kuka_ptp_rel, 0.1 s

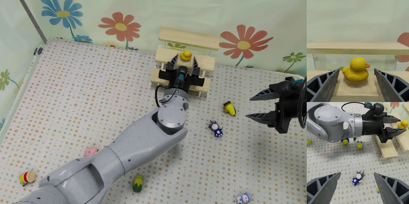R joints -17 -19 5 -91 44 15 59, 426 -202 221, 14 66 -74, 98 -21 0, 47. L joints 61 -91 -40 -51 -27 -12 36, 623 -19 112, 99 -4 -12, -4 -100 1, 52. Camera 112 -3 819, 43 8 -90, 18 -98 0

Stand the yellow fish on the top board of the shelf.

R: GRIP(47.0)
L: PTP_REL {A1 0.73, A2 0.57, A3 0.08, A4 -1.70, A5 0.19, A6 0.59, A7 0.47}
L: GRIP(52.9)
